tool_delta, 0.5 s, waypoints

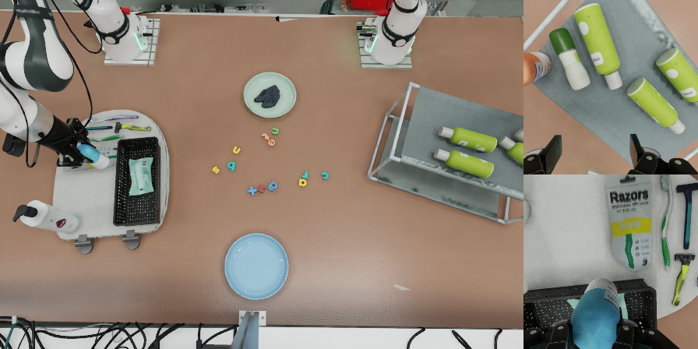R -489 831 348, 16 99 1, 2 -1 100, 39. L 722 672 424, -10 99 10, -90 -5 -43, 74. Camera 1035, 1 95 33, 100 -1 0

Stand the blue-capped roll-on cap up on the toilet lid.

R555476513501512499461 L545430486508509512499
